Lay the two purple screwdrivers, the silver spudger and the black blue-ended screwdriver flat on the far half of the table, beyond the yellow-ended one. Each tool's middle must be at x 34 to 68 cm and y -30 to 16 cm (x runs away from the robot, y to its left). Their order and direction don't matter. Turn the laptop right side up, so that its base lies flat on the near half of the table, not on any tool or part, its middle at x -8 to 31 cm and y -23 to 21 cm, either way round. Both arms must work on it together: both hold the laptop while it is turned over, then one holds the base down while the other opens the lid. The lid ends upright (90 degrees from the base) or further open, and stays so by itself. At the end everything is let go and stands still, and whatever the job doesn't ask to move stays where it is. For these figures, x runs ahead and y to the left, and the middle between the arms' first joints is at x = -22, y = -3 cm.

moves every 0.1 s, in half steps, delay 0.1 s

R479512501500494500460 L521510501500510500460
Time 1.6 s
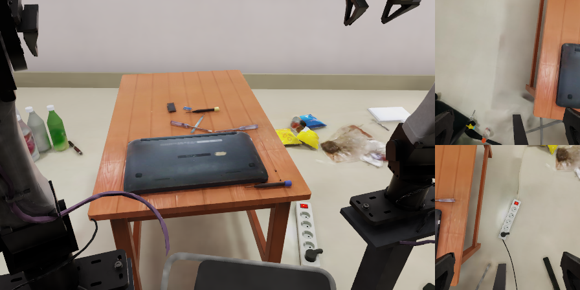C533 R581540442487587547597501525090 L409545389484590541596504529090

R460524505500488500460 L544520501501520498460
R420548508502476501460 L583538502503540499460
R395560511503470504475 L613542506509556500471
R377568516506466505484 L634546512513568500480
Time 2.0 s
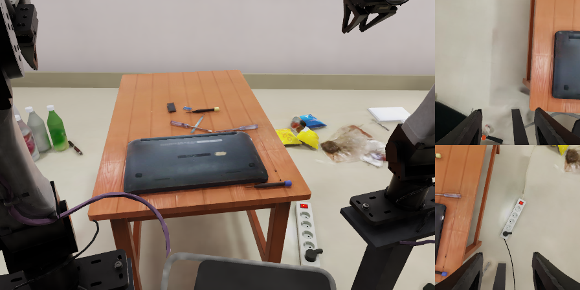C533 R573547442483589543594501535035 L417552388490592539598503517036

R371564524510466507500 L639546516514570498493
R368566530510468507500 L639548520515572496500
R365570535510466507500 L638548522516572494500
R364572534510466507500 L639548520516570494500
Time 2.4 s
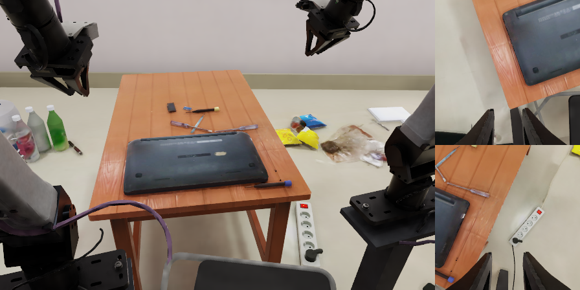C533 R552560442473588538583502555026 L440563388508591540598501479023

R362570533510466507500 L643546522517570493500
R358568531509464509500 L644546523518570491500
R357566529509462509500 L645548526518570491500
R356566526508458511500 L647552527516570490500
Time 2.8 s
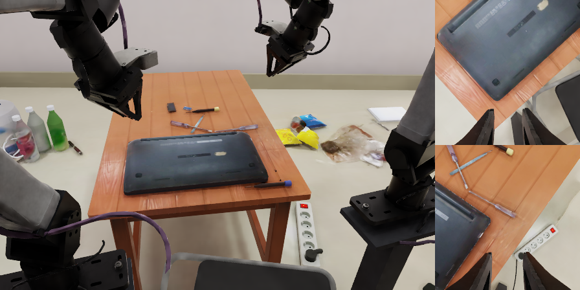C533 R532573446465588533571502570026 L462574388525590535583499444023

R354562523508456511500 L650552526514572489500
R355550523510458511500 L650548526515572487500
R357538524511458514500 L653546523515574487500
R377530520511464514500 L648542520516572485500
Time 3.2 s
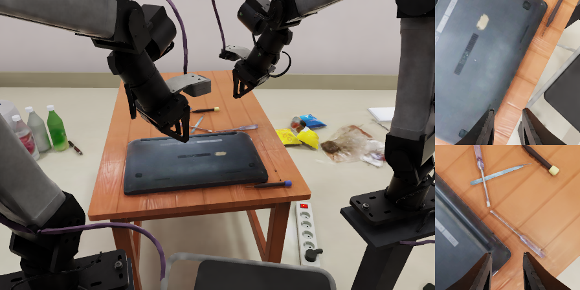C533 R512588448460588524555502583026 L485586389538590523556498417023

R396528517507468512500 L642536520514568485500
R426520511506476510500 L624518524515558483500
R443510508505482509500 L612508525516550481500
R462500504503488508500 L584500519514538485500
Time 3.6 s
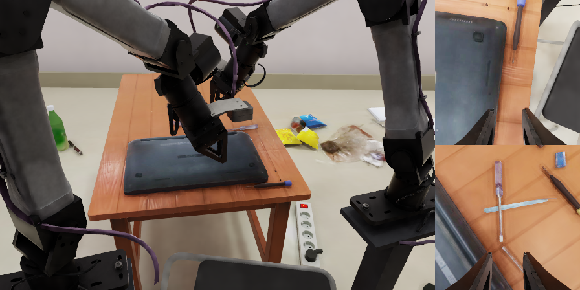C533 R499595450454586521544501590026 L503596390545589510527497404023

R472492502501492507500 L563498513511530487500
R478492500501494507500 L539490510508520488500
R480492499500494504500 L529486509505512489500
R483494498500494504500 L522484506504508491500
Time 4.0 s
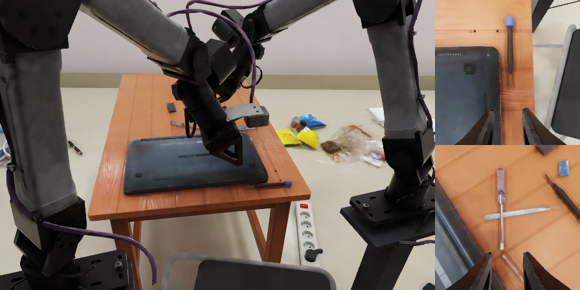C533 R497595451452585521542501591026 L510598392548587507515500401023

R484494497498494504500 L519484507502506492500
R487498496 L519486507502506492500
R491500496 L519486507502506492500
R498504495 L514490502501504494500
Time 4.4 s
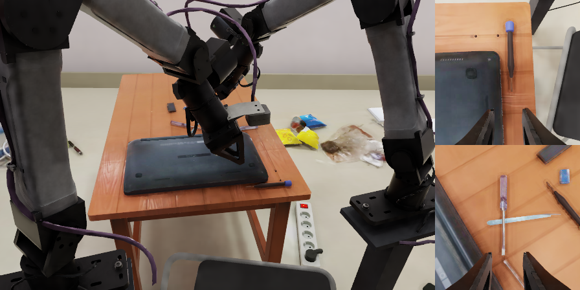C533 R495594451450584520540502592026 L511597392550586507513501401023

R502502496 L509494500
R503502499 L504498500
R503502499
R503502499
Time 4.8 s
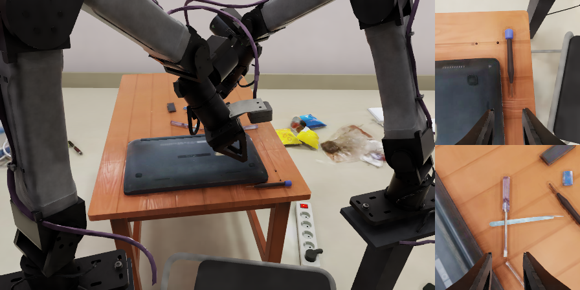C533 R494594451449584519539502592026 L513597392552585507512501401023

hold
hold
hold
hold
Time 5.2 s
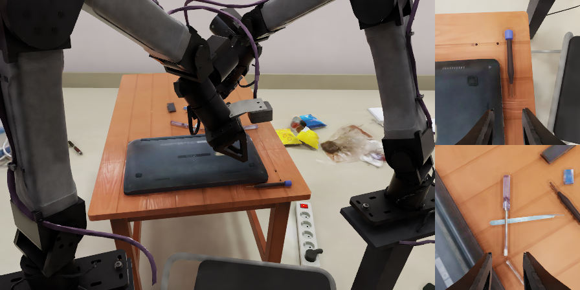C533 R495594451450584519539502592026 L513597392552585507512501401023

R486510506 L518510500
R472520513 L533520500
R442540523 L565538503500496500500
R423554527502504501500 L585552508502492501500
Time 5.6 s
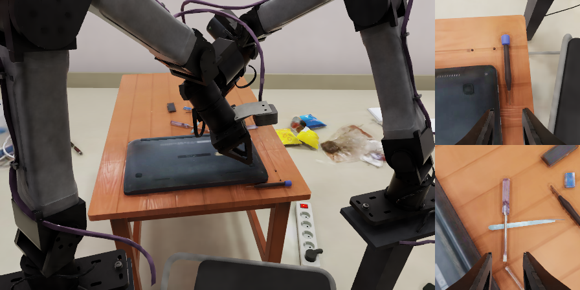C533 R492596452450585518538503592026 L517599391553585505509500400023

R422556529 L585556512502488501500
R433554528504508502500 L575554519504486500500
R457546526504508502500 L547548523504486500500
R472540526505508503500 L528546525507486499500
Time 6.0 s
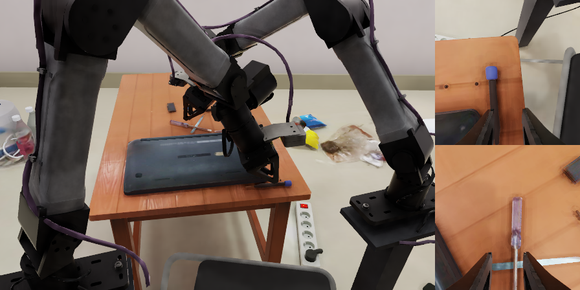C533 R480607454451586516537503593026 L530609389552586503508499400023

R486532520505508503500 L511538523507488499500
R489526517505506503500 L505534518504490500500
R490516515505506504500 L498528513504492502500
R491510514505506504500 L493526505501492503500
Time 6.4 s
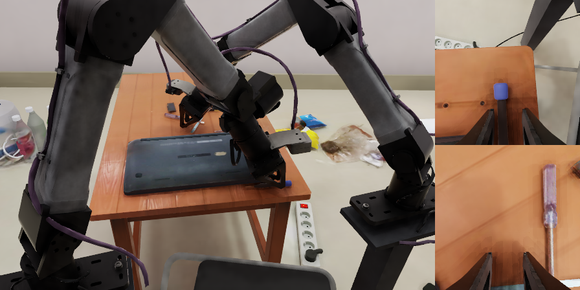C533 R478613456451586517538503592026 L534614392553584507511501401023

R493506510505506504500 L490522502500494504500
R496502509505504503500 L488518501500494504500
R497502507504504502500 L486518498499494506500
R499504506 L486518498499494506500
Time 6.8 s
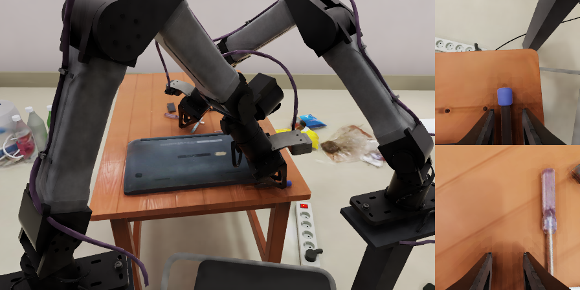C533 R477614456450585518538503592026 L535614393554584508512501401023

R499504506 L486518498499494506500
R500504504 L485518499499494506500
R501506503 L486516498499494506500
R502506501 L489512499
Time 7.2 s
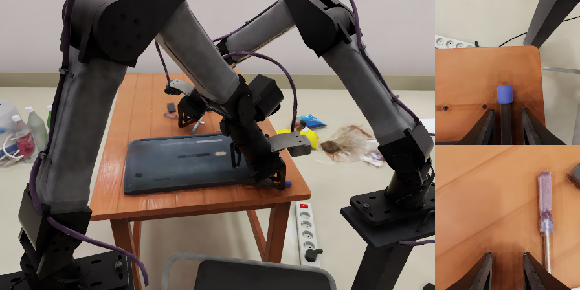C533 R477614457450584520539502592026 L534615393553584508513502401023

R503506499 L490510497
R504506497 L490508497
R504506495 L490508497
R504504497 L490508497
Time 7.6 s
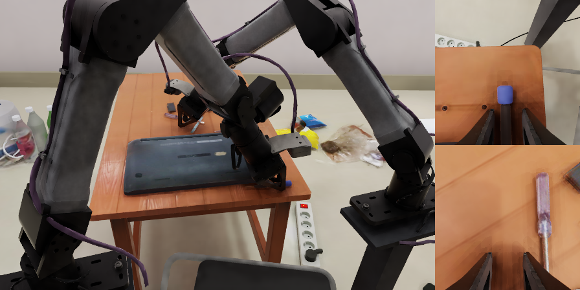C533 R477614458450584520540502592026 L534616393553584510514502401022

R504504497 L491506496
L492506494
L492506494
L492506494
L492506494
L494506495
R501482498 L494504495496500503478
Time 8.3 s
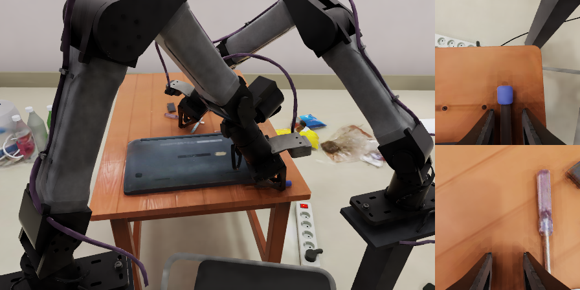C533 R477614457450584520540502592026 L534616393553584510514503401022

R501466498 L494500495496500503478
R490436522 L495500496497502501490
R475404548 L495500496497502501490
R464424569 L495500496497502501490
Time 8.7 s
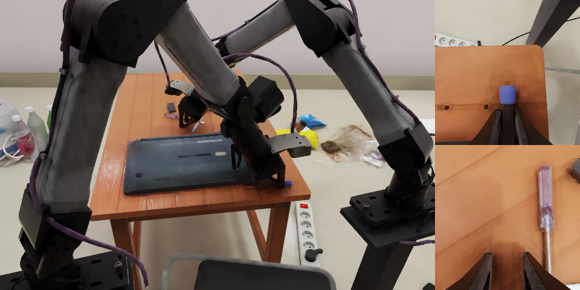C533 R476612458451585519540502592026 L534616393553584511514503401011

R470478566 L495500496
R499552539493498492500 L495500496
R512590517490498489500 L495500496
R513570502491498491500 L495500496
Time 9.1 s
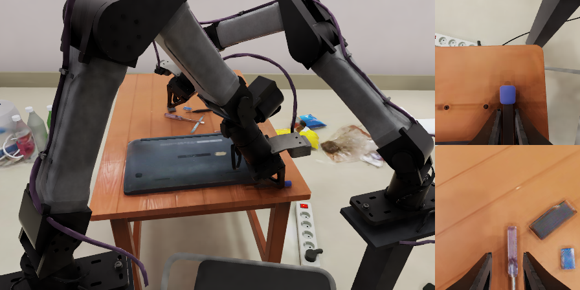C533 R470607468449583522541501591026 L534616393553584510514503401011

R501530503 L495500496
R497502507 L495500496
R495498506502496505500 L495500496
R497498507 L495500496
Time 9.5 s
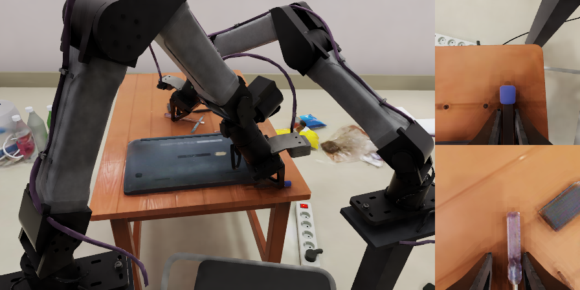C533 R471615468452586520541502591026 L534616393553584510514502401011

R497500505 L495500496
R497498505 L497500496
R497498505 L498500495
R499498506 L497500496
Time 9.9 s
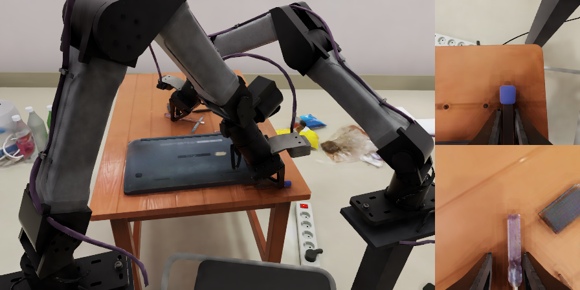C533 R470615468451585520541502591026 L534616393553584510514502401011

R499498506 L497500496
R499498506 L497500496
R500498504 L495500496
R500500504 L497500496
L497500496
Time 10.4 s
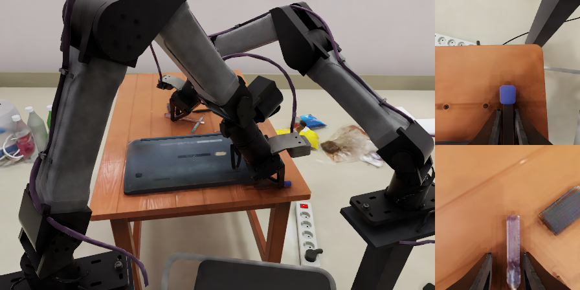C533 R470615468450585519540502592026 L534616393553584510514502401011

L497500496
L497500496
L497500496
R500498500500502500474 L495476496
R500498500500500500474 L497450496
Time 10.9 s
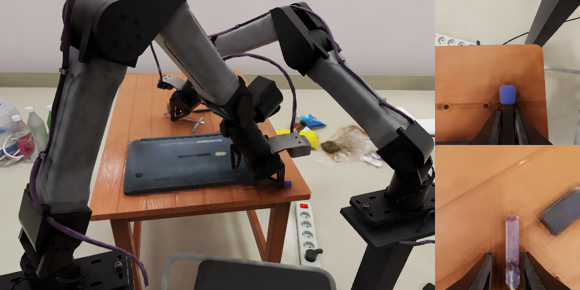C533 R470615468450584519539502592017 L534616393553584510514502401011

R500498500501502498491 L481412515499492502490
R500498500500502500492 L475374543504484497490
R500476500500502500492 L453378597511468490490
R500454500 L440394638519456483490
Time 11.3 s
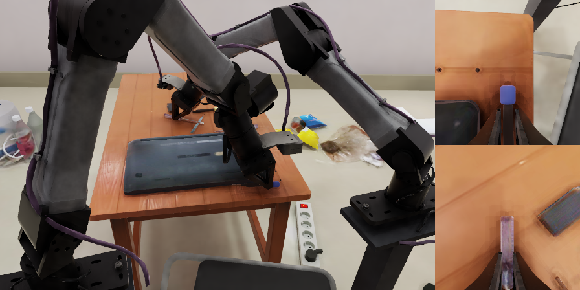C533 R470615468450584519539502592009 L525611392544590504519495402011

R520422519501510498492 L422428653521448484490
R537394538502518501492 L416448655520446485490
R574408571504536502492 L421446655522446486490
R604424597505550503492 L421442659524446487490
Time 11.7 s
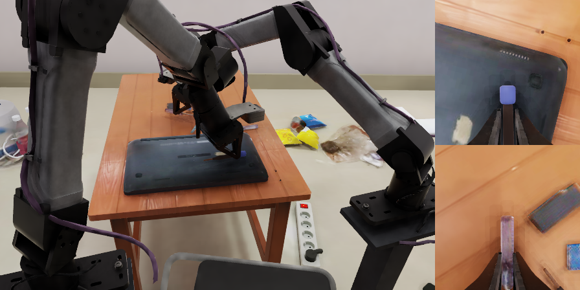C533 R472610471452585520542503591009 L507607410541590517546496411011

R620434611507560503492 L423440669526446488490
R621444614509562504492 L418444674526446488490
R610448609510560507492 L413452671524444492490
R601446604512558508492 L409454669523444493490
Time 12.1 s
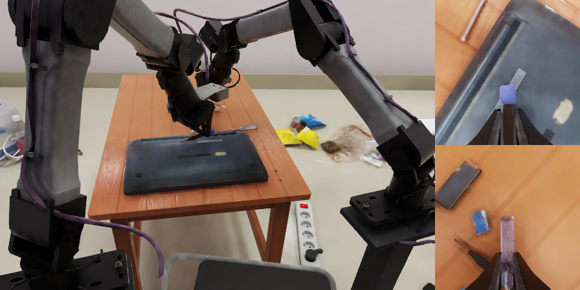C533 R491608487460586532566503575009 L490604430533589531570498429011

R577456593512548508492 L407450670523444493490
R558472586513542506492 L405446669525444494490
R523494567513528506492 L399446669524442496490
R502526550509518504492 L396446665523442498490
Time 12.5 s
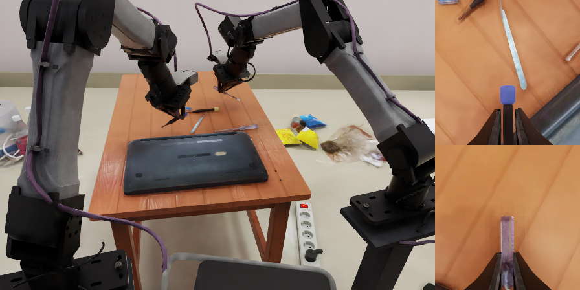C533 R504606501468584543582502558009 L472604450522589541588500453011

R491546527504510502492 L398452662521442497490
R489542519502506501492 L397456654521444499490
R488514516505504503492 L412482635519450498490
R487492518507504503491 L426506620518458500490
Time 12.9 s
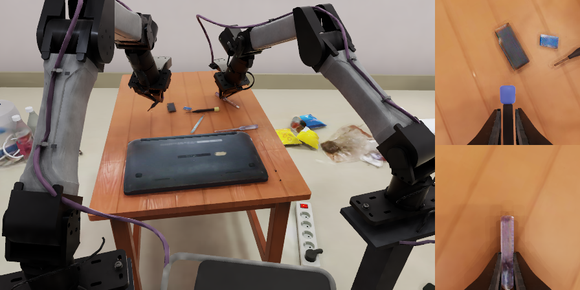C533 R505615505469584544584502554009 L455602472508587548598502480011

R492492512506504501491 L458534591516472499490
R494492508 L481548575516484499490
R496494505 L496534563518492500490
R496492505 L501508567524496501490
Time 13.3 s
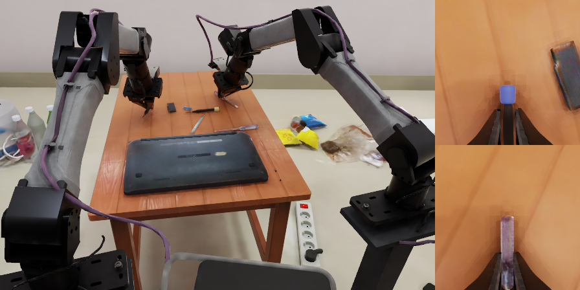C533 R504615506469583545584503554009 L448614480501589545600502494011

R496492505 L503490563526496501490
R494494504 L502494556522498500490
R495494502 L502492550522498500490
R493494501 L503492548520498501490
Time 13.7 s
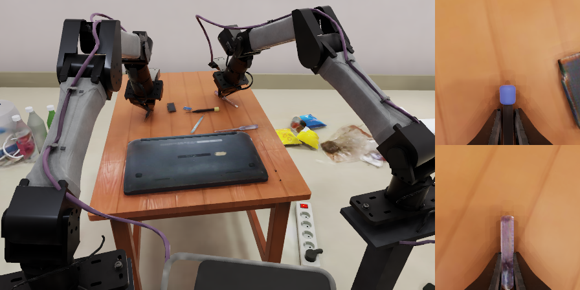C533 R504614507470583547585502553009 L447616483501588547600502495011

R497496501 L504494542518498500490
L504492542520498501490
L503494539518498500490
L503494539518498500490
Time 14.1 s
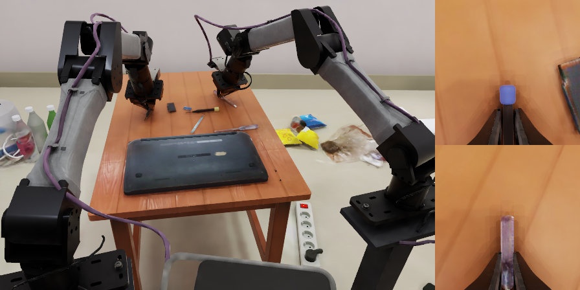C533 R503614507469583547585501553009 L447616484501588548600502495011

L502494537518500500490
L503494530515500501490
L504494520509500500490
L504494515506500501490
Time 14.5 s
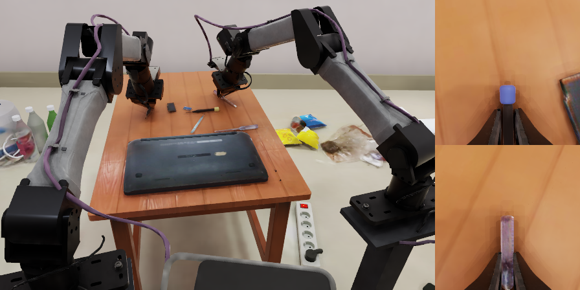C533 R503614507469583547585501553009 L447616487500585552600502496011

L505494513506500501490
L502494510
L501494507
R500498500500500500517 L500496504503500499514
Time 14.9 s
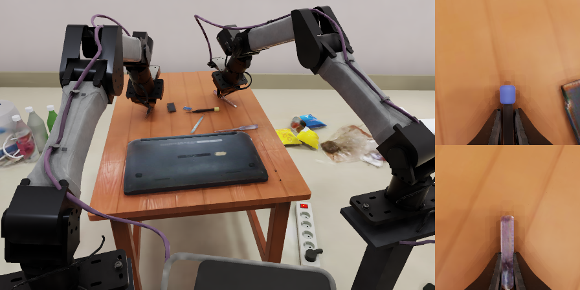C533 R503614507469583547585501553009 L447616488500584554600503496011

R500498500500498500517 L501496503503500499513
R500498500500498500514 L501494503503500499511
L501496498
L501496498
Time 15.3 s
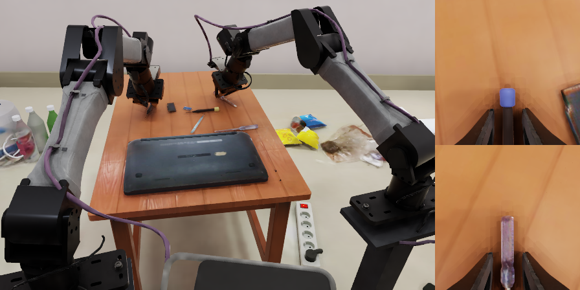C533 R503614507469583547585501553025 L447616489500583555600503496023

L500496496
R504476491 L501476485
R510456485 L501456476
R525424457500488500500 L512422448496504500500
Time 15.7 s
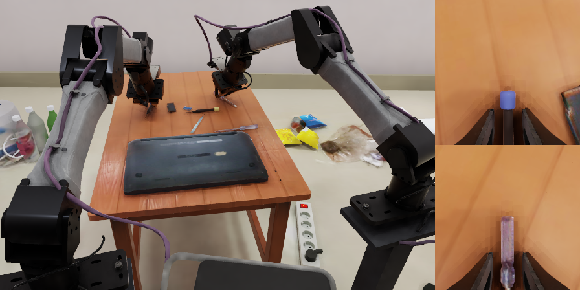C533 R503614507470583547585501553025 L447616489500583556600503496023

R537388433500476500500 L523388429497506501500
R538382416504454502500 L559382411500512500500
R536396417508438506500 L592378416509518500500
R537438409505426504500 L613388417514522498500
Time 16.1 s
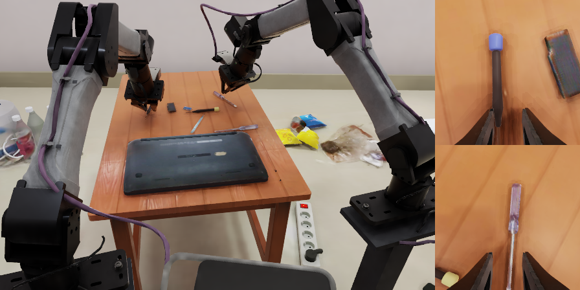C533 R509604496466585541578501563025 L451612474501588547600503493023

R534472401501420503500 L620404422517524497500
R531484395499414502500 L607418430517520497500
R529478390501412503500 L594422439517516497500
R529468385500410504500 L577422455518512495500
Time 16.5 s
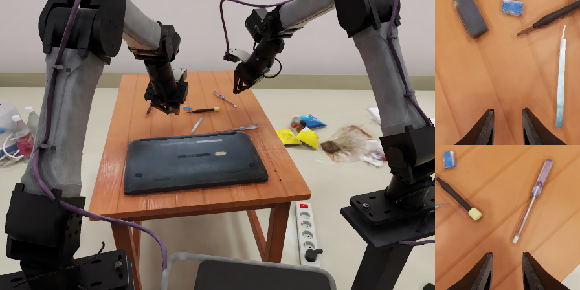C533 R517600483454585526551501586025 L470606457507589544598503479023

R533464381500410504500 L563422466518510495500
R534470379496414505500 L544426483518506495500
R537478378494418504500 L527432495518502495500
R532482387492430503500 L513438506517500497500
